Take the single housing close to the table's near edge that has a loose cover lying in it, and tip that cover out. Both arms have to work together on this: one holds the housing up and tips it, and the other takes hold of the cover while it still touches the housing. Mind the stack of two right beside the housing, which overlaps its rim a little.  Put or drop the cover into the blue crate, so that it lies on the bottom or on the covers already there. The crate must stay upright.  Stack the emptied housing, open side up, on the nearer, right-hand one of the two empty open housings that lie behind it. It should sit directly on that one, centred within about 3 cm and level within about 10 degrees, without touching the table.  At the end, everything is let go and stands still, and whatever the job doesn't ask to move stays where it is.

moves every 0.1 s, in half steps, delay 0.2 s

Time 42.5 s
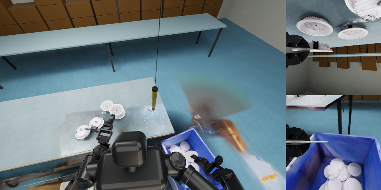C551 R595786315458567561535574443003e598679233 L427751394517518597506402517004e390748255

R545522481491506492498 L505504504501494498496
R518510494 L503502503
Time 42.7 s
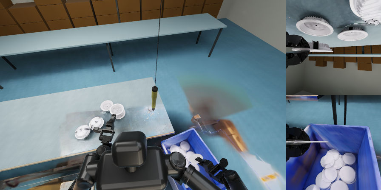C551 R606791310465573558537568436003e600679235 L429752396512518598503402518004e395751255

R506504500e498508496
Re495508493
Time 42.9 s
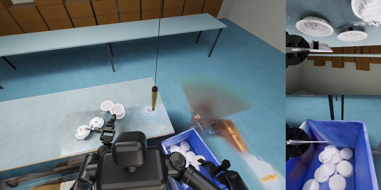C551 R611794308469576556537564433003e600680235 L429753396510517598502402517004e397752256

hold
hold
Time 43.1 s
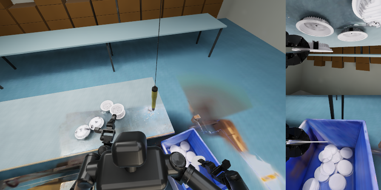C551 R611794308468577556537564433003e600680235 L429753396510517598501402517004e397752256

hold
hold
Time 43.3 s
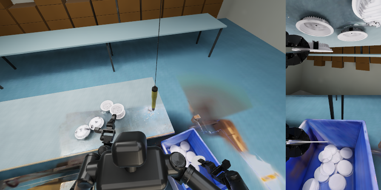C551 R611794308468577556537564433003e600681235 L429753396510517598502402517004e397752256

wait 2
R500518500 L500510500
R500536500 L500522500
R496576502 L503548500
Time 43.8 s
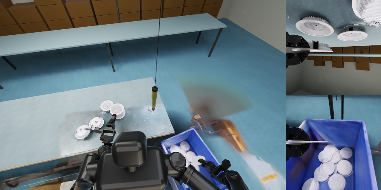C551 R611795308469577556537564433003e600681235 L429753396510517598502401517004e397752256

R497608503 L504568498
R494626500 L504570498
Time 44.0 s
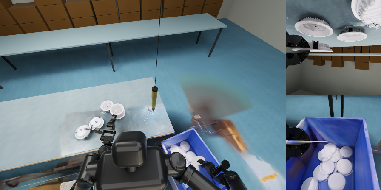C551 R611797308469577556537564433003e601683236 L429754396510516598502401516004e397752256

R497632500 L501558498
R497630500e492612540 L501540498
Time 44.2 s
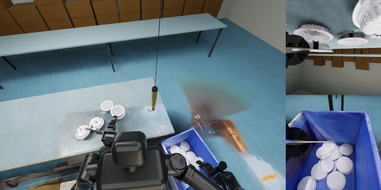C551 R611811308469577556537564433003e603692240 L429762397510516598502401516004e398753255

R499624502e478616541 L503528497e512504495
R498588506 L504516498e512504495
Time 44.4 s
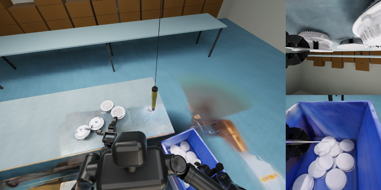C551 R611825307469577556538564433003e604703245 L429767397510517598502401516004e399753255

R499558507 L498512499
R500526506 L497510497
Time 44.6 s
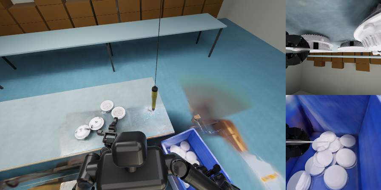C551 R611836307469577556537564433003e602713249 L430768397510516598502401516004e400753255

R499508502 L497510497
L497510497
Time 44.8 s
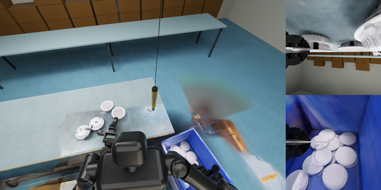C551 R611840308469577556537564433003e600718251 L430768397510516598502401516004e401753255

L497510497
L497510497
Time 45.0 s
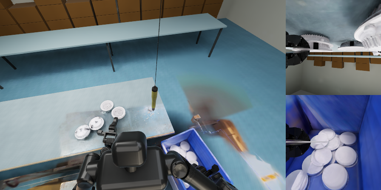C551 R611841308469577556537564433003e600719252 L430769397510516598502401516004e401753255

L497510497
L497510497
L500510497
R500500500500500500514 L500508497497500500514
R500500500500500500507 L498506499
R500500500500500500523 L498498499498500499506
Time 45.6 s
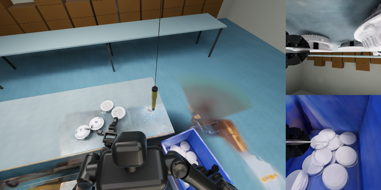C551 R611841308469577556537564433003e600719252 L430769397510516598502401516005e401753255

R500500500500500500518 L500490500
R500496500500500500532 L501486490
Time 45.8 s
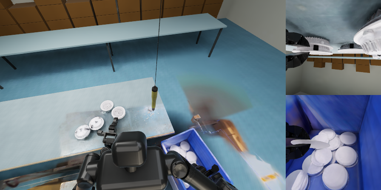C551 R611841308469577556537564433011e600719252 L430770396510518598502402518014e401753254

R501494498500500500523 L498488480
R508458488500500500520 L498484469503500500507
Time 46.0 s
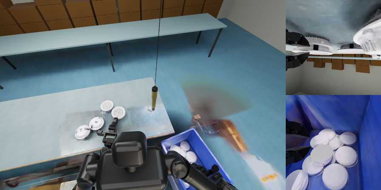C551 R611841308469577556537564433026e600719252 L430770396510518598501402518013e400753254

R514424480501500498510 L496476462503500500507
R522396469500500497505 L495466454502500501520
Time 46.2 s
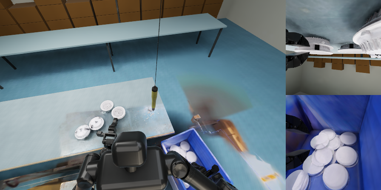C551 R611839307468576556536564433042e601717250 L429769394510518598501402518013e400752252

R520382462 L495458448502500501516
R517400467 L497462458501500498518
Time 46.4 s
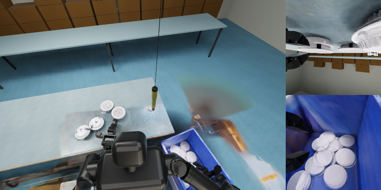C551 R612833306469576557537565433048e602711248 L429768391510518598501402518017e399751249

R511426475e492444467 L498470469501500498511
R505462488e491476479 L500482484502500501507e506494481
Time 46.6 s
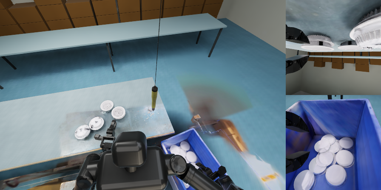C551 R615819302469577557537564433049e603699242 L428764384510518598501402518031e397748243

R504488498 L501490496e508500491
L502494501
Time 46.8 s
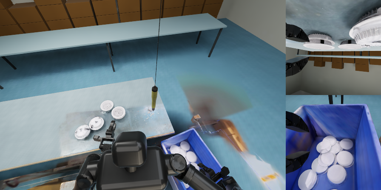C551 R616813299469577556537564433049e603694240 L428762382510518598501402518038e397747241

L502492501
L503492500
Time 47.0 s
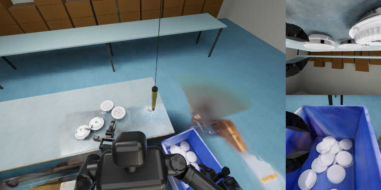C551 R616812299469577557537564433049e602693239 L428762381510518598502402518039e398747240

L502492501
L502492501
L502492501
L503492500
L503492500
L502496501
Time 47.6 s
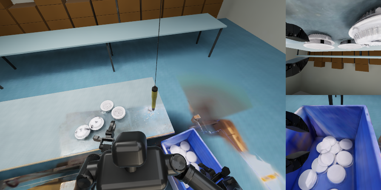C551 R616812299469577556537564433049e602693239 L428761381510518598502402518039e398746240

L502496501
L502496501
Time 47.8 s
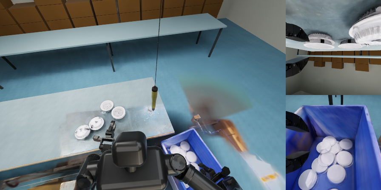C551 R616812299469577556537564433049e602693239 L428761381510518598502402518039e398746240

L502496501
L502496501
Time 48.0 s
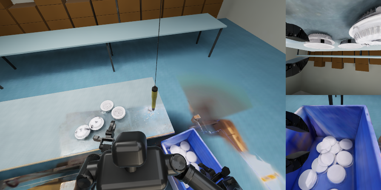C551 R616812299469577556537564433049e602693239 L428761381510518598502402518039e398746240

hold
hold
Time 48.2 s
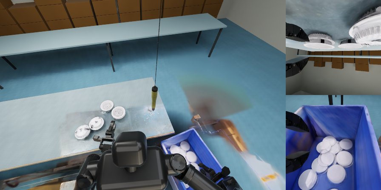C551 R616812299469577556537564433049e602693239 L428761381510518598502402518039e398747240

hold
hold
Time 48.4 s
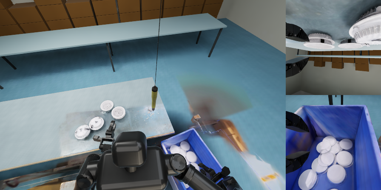C551 R616812299469577556537564433049e602693239 L428761381510518598502402517039e398747240

hold
hold
